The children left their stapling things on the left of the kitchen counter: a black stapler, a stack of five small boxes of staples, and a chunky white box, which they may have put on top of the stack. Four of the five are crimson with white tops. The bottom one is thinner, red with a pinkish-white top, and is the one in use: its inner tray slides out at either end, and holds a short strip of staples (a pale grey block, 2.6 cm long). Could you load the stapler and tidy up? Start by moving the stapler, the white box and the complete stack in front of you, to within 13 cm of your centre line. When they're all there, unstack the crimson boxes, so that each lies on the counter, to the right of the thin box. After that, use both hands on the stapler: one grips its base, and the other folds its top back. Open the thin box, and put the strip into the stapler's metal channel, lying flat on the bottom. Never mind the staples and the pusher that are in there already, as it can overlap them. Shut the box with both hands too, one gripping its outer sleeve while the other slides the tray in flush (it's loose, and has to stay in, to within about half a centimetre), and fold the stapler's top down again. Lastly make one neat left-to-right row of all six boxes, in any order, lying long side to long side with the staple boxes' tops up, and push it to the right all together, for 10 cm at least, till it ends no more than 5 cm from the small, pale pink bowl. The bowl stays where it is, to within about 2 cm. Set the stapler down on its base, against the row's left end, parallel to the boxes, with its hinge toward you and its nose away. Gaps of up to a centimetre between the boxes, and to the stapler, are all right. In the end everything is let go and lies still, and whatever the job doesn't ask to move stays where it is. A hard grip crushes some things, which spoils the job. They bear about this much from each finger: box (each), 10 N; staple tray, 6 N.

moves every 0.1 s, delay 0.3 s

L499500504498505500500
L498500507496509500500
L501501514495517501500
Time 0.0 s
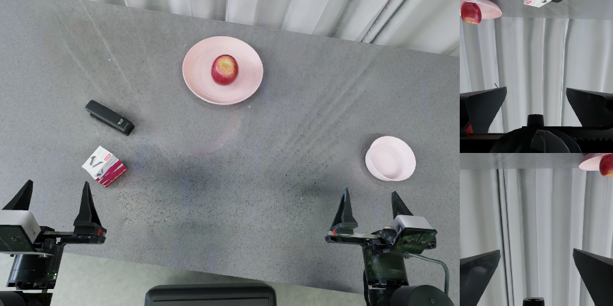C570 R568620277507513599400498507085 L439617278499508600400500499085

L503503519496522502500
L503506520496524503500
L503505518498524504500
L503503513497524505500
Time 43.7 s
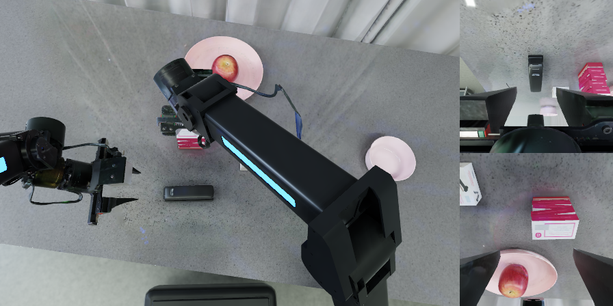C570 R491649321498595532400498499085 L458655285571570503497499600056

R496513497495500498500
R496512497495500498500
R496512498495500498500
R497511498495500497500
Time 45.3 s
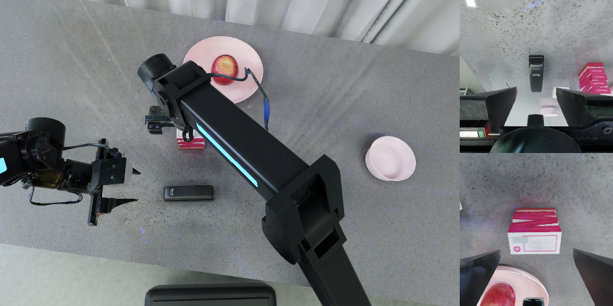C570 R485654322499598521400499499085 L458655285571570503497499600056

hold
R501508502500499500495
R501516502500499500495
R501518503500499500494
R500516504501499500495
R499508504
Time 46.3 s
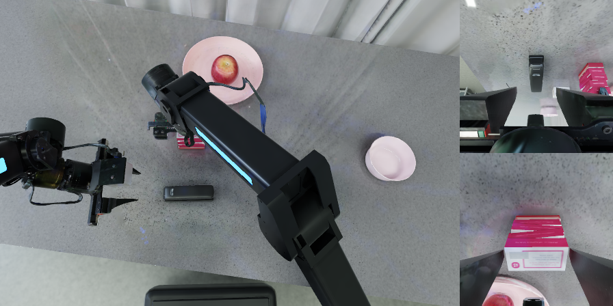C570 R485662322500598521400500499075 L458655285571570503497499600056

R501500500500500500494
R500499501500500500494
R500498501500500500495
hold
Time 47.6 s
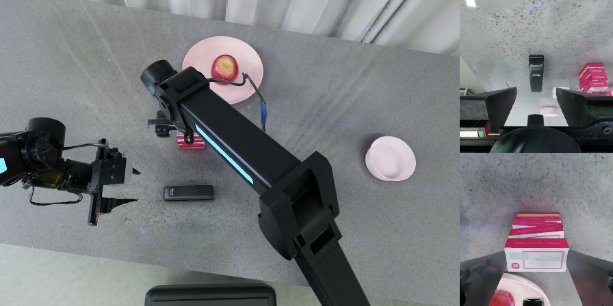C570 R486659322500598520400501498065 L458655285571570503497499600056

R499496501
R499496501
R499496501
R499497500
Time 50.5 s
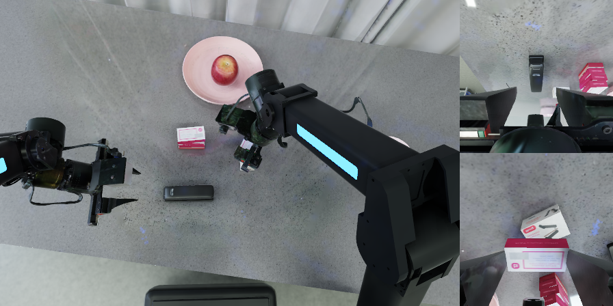C570 R522663313483598508459501409065 L458655285571570503497499600056

R514511492498476502500
R508515493498482503500
R504519492498488503500
R500517494498493503500
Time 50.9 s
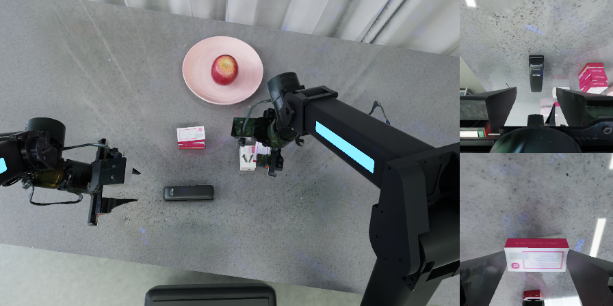C570 R531665312482598504486502401065 L458655285571570503497499600056

R496514496498496503500
R495511497498498503500
R494510496498499503500
R494510496498500503500
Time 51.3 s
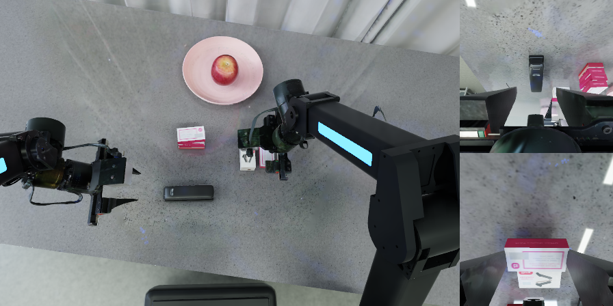C570 R534671310482598501501501400065 L458655285571570503497499600056

R493510496498500503500
R493510496498500503500
R494508495498500503500
R495505495498500503500
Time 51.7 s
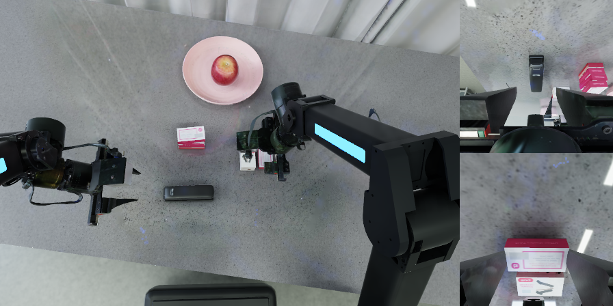C570 R533674310482598501501501400065 L458655285571570503497499600056

R495503495498500503500
R495503496498500503500
R496503495498500503500
R496502495497500503500
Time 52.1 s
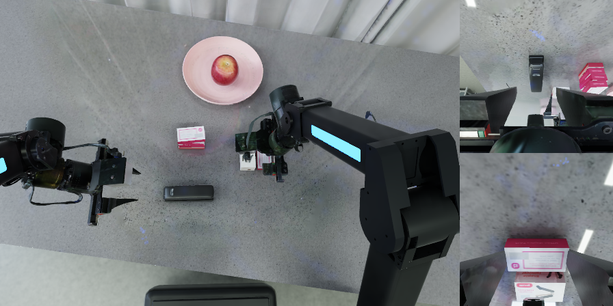C570 R533676310482598501502501400065 L458655285571570503497499600056

R497501497
R498501498
hold
hold
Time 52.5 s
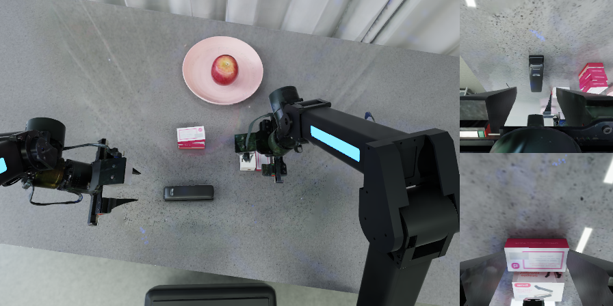C570 R532676310480598500502500400065 L458655285571570503497499600056

hold
R501500500500500500514
R501500500500500500512
R500500500500500500507
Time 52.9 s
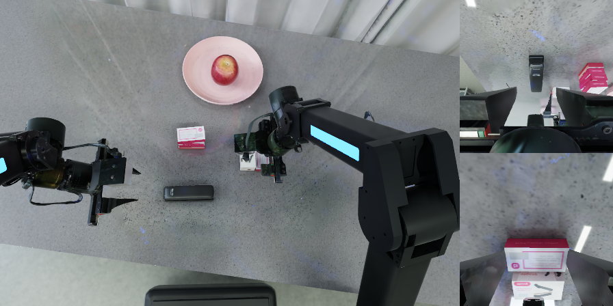C570 R531676310479598499502500400065 L458655285571570503497499600056

hold
hold
hold
R499487500
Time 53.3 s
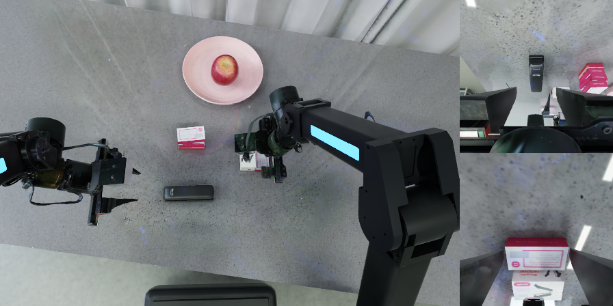C570 R531677310479598499502500400076 L458655285571570503497499600056

R497474500
R490473503501508500500
R484481504501516500500
R480489504500521500500
R479489506500523499500
R479488508501523499500
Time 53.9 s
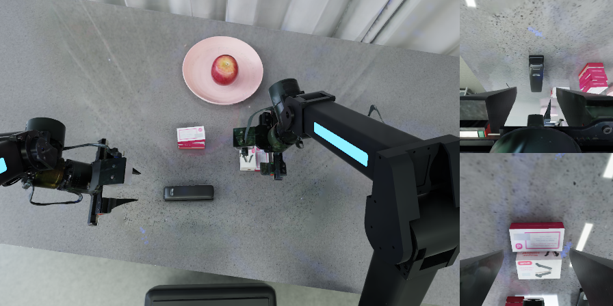C570 R529669310478598500496499400076 L458655285571570503497499600056

R479488508502523499500
R479489508502523499500
R478489510502523500500
R479489510502523500500
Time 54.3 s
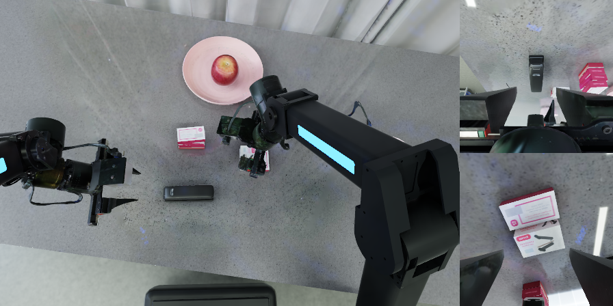C570 R520666311479598504470498405076 L458655285571570503497499600056

R480491508501524499500
R481493506500524499500
R481493507501523499500
R482494507501523499507
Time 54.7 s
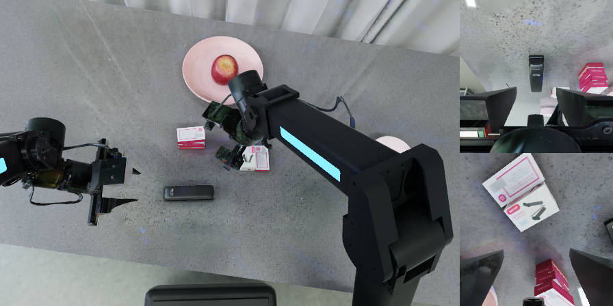C570 R511662314481598511445499416076 L458655285571570503497499600056

R483494507501523499507
R484495507501523499500
R485495507502524498500
R482496508502524498500
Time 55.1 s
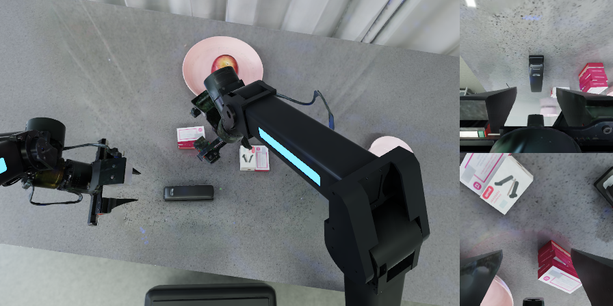C570 R503660316485598515424498435081 L458655285571570503497499600056

R480496508501522499500
R488497506501515499500
R491499505502512498500
R491500507502512498500
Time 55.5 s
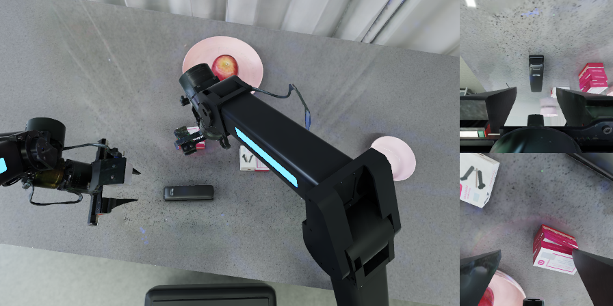C570 R495658318489598518409498458083 L458655285571570503497499600056

R489500506502511498500
R492499505502509498500
R495499506502508498500
R498500506503505498500
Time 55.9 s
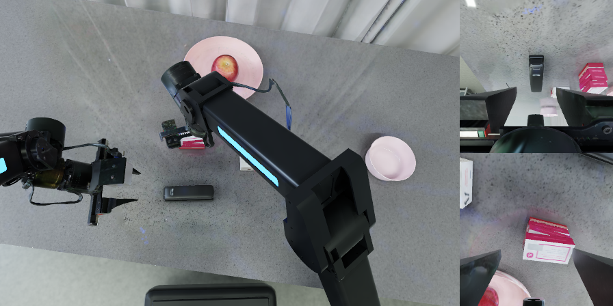C570 R490658319492598518404497472083 L458655285571570503497499600056

R499501505503505498500
R497501506503506498500
R495501506502507498500
R497501505502506498500
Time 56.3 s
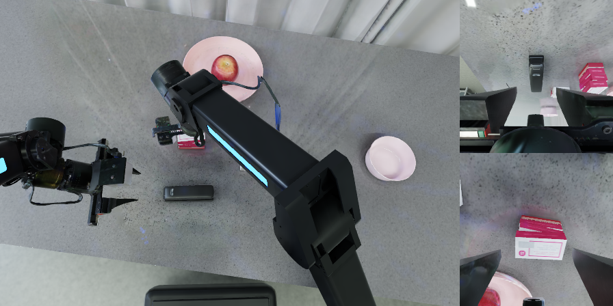C570 R487658319494598519402497480083 L458655285571570503497499600056

R500500504502504498500
R502499505503502498500
R502499505503501498500
R502500505503501498500
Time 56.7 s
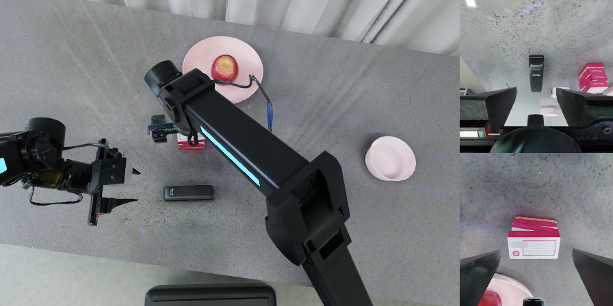C570 R485659320495598518401497486083 L458655285571570503497499600056

R502499505503501498500
R501499504
R500500503
hold
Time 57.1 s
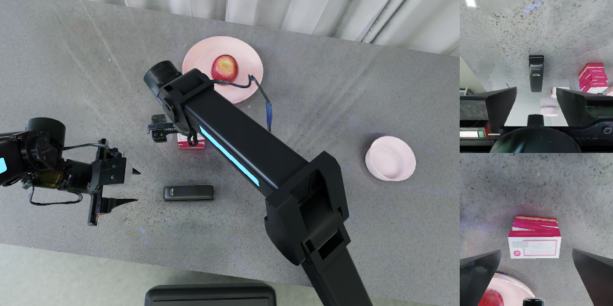C570 R485659320496598519401498487083 L458655285571570503497499600056

hold
hold
hold
R500508502
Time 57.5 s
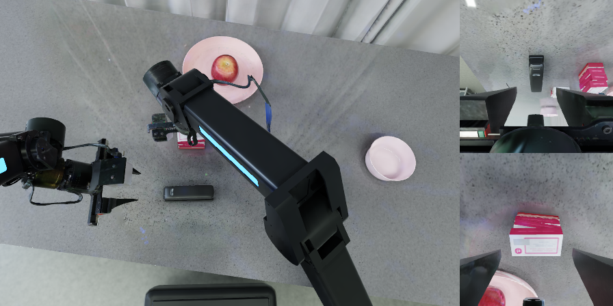C570 R485659321497598521401499488083 L458655285571570503497499600056

R500516503
R500519503500500499495
R501517503500500499495
R502509502500500500495
R501503502500500500494
R502500501500500500494
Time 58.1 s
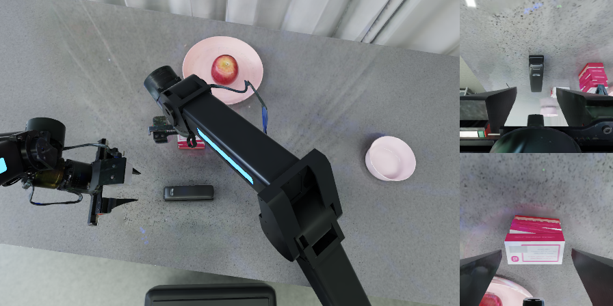C570 R485665322498598521401500488079 L458655285571570503497499600056

R502500500500500500494
R502500500500500500494
R501499501500500500494
R501498501500500500494
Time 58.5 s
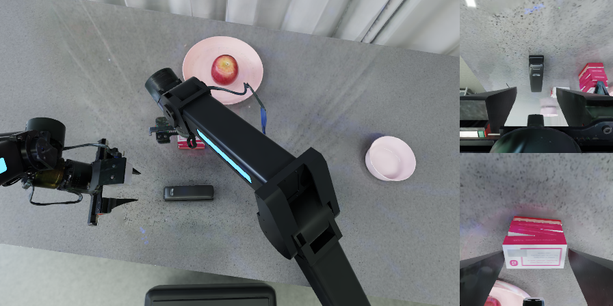C570 R485666322497598521401500488072 L458655285571570503497499600056

R501498500500500500495
hold
hold
hold
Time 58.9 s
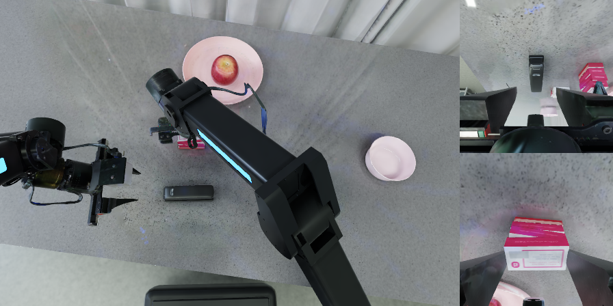C570 R485666322497598521401500488065 L458655285571570503497499600057

R500494500
R500488500
R500485500
R499484500
R499491500
R499497500
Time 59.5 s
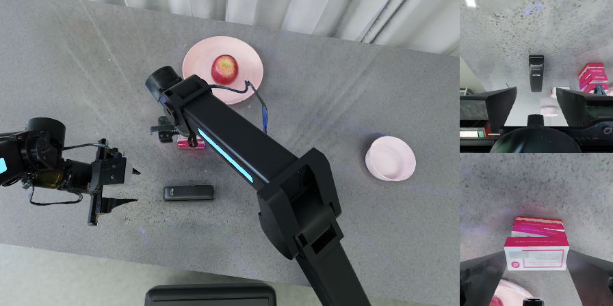C570 R485663322498598521401500488065 L458655285571570503497499600057

R499499499
hold
hold
R506500499500495500500
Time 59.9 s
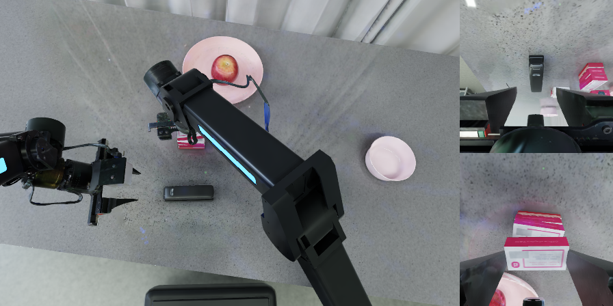C570 R485660322498598521401500488065 L458655285571570503497499600057

R513499498500490500500
R521498498500484501500
R524497499501480501500
R524498499501478501500
R522498499501477502500
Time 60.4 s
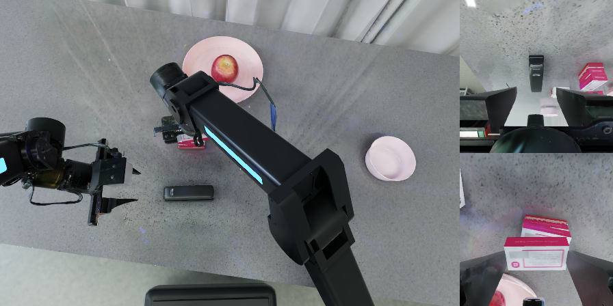C570 R491660320496598520403501478065 L458655285571570503497499600057

R522499498500477502500
R522499498501477501500
R521500497501477501500
R519500497500476502500
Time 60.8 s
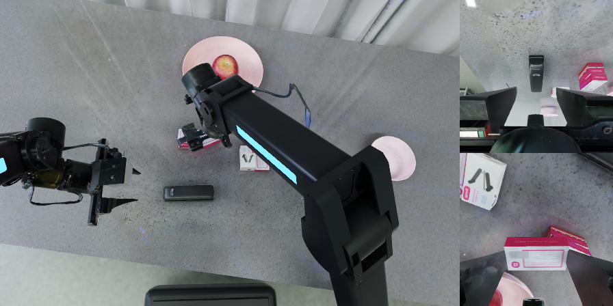C570 R500660319492598518410501456065 L458655285571570503497499600057

R522501497500476502500
R526503496500477502500
R529505496500477502500
R529506496500477502500
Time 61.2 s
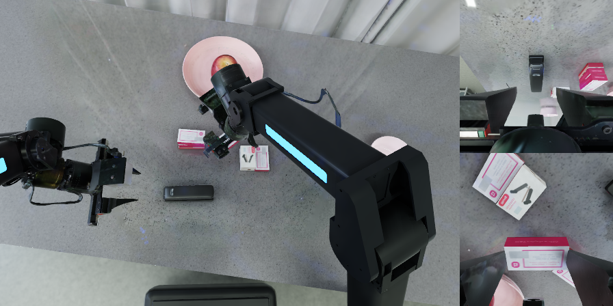C570 R511660316487598514428501430065 L458655285571570503497499600057

R527507495500476502500
R525508495500476502500
R523510495500476503500
R522510495500476503500
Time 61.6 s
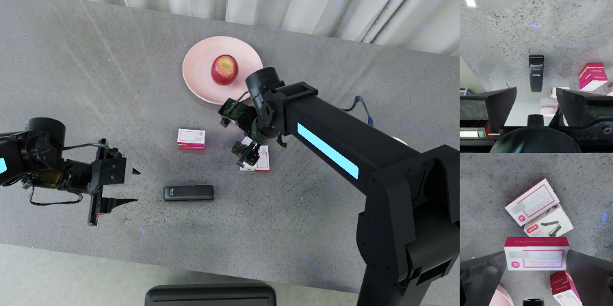C570 R523662314485598510447500415065 L458655285571570503497499600057

R522511494500476503500
R520511494500478503500
R511509495499485503500
R506510496499486503500
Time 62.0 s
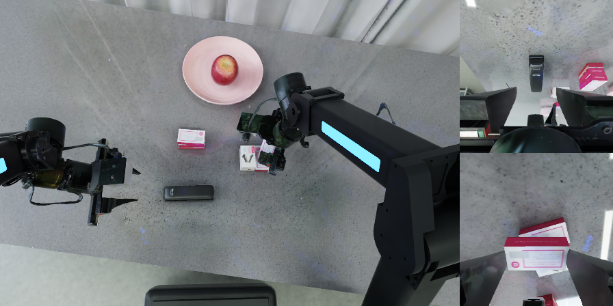C570 R534666312483598505473500404065 L458655285571570503497499600057

R504511495499485503500
R504511496499487503500
R501510496499493503500
R497510496499497503500
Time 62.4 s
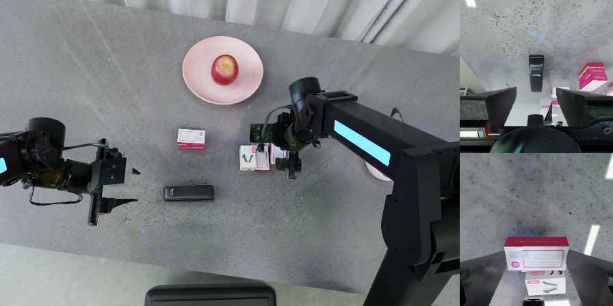C570 R541669311482598502493500400065 L458655285571570503497499600057

R495510496498499504500
R495510497498500504500
R495509497498500503500
R496508497499500503500
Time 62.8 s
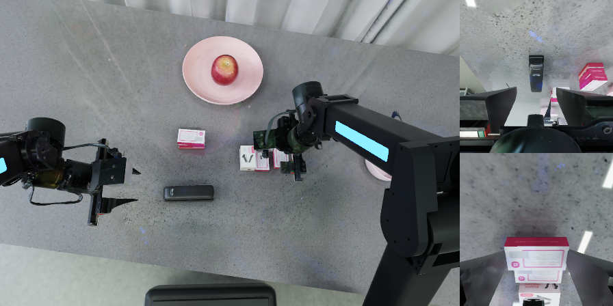C570 R543673310482598500501501400065 L458655285571570503497499600057

R496507496499500503500
R496504497499500503500
R496502497498500503500
R496502497498500503500
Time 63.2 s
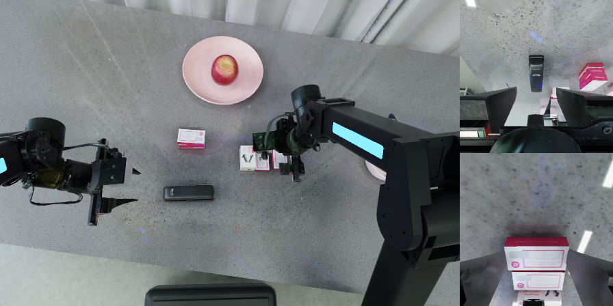C570 R542676310482598500501501400065 L458655285571570503497499600057

R496502497498500503500
R496501497499500503500
R497501497
R498500498
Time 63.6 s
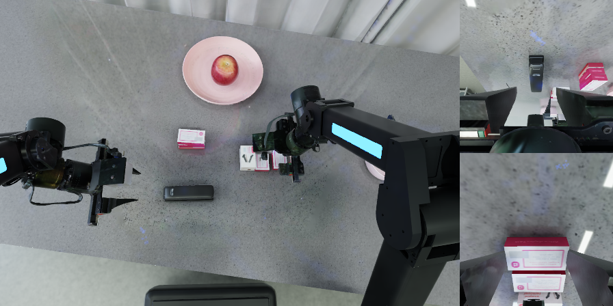C570 R542676310481598500501500400065 L458655285571570503497499600057

hold
hold
hold
hold
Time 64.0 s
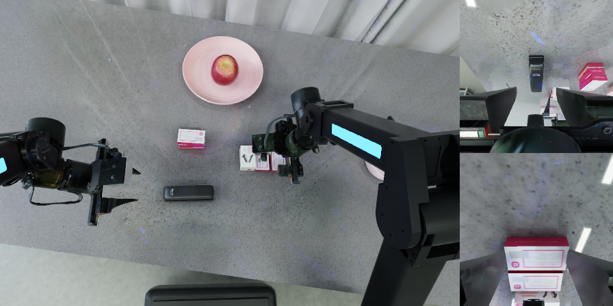C570 R542677309479598499501500400065 L458655285571570503497499600057

R500500500500500500512
R500500500500500500512
R500500500500500500508
hold
hold
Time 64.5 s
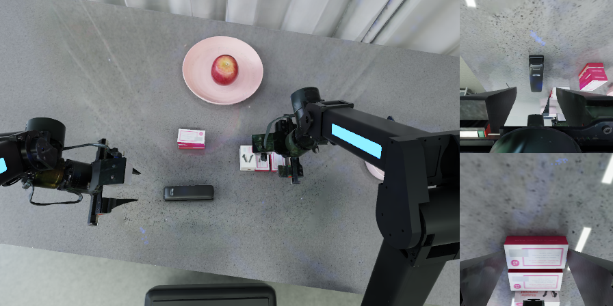C570 R541677309479598499501499400072 L458655285571570503497499600057

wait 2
R498487500
R496473501
R488474502500509500500
R482484501499517500500
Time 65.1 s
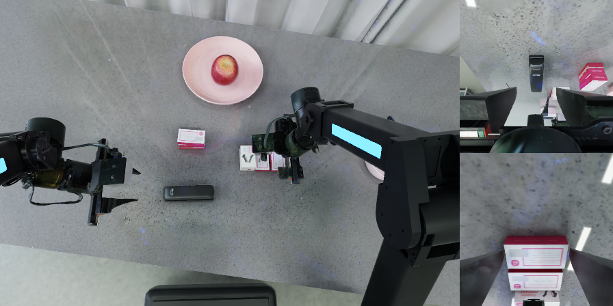C570 R541676309479598499501500400076 L458655285571570503497499600057

R477493500498522500500
R476493502499523499500
R476492505500524499500
R476492507501524499500
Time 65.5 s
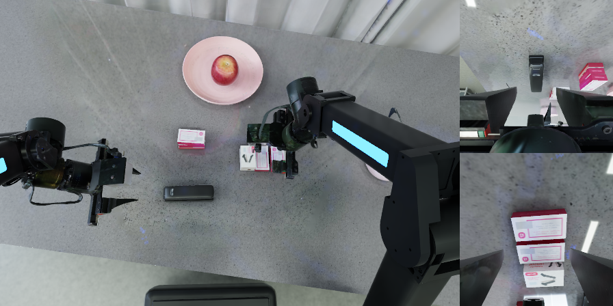C570 R536668311478598502489500401076 L458655285571570503497499600057

R476492507501525499500
R476493506501525499500
R476494507501524500500
R476495507501524500500
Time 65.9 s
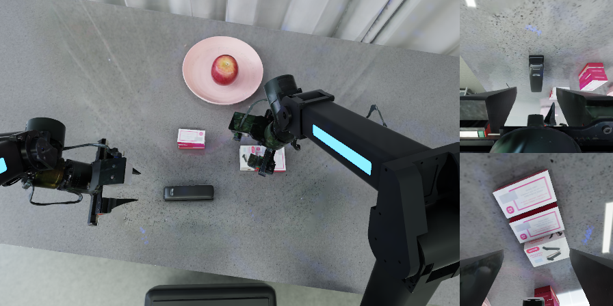C570 R526665312480598507462499408076 L458655285571570503497499600057

R476496507500525499500
R476498506500525499500
R477499505500525499500
R477499505500525498500
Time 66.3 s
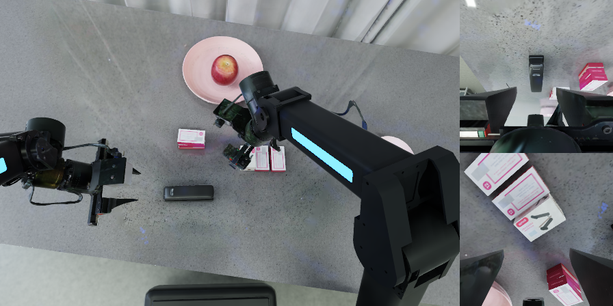C570 R516662314482598513437499422076 L458655285571570503497499600057

R477500505500524498507
R477501505500524498507
R478502505501525498500
R479502505501525498500
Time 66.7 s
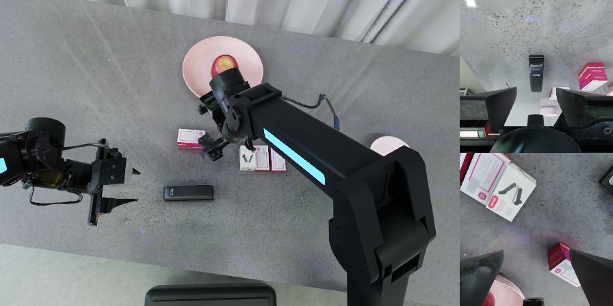C570 R505661317486598517418498443078 L458655285571570503497499600057

R481502505501525498500
R484502505501524498500
R492503504501516498500
R494503503501516498500
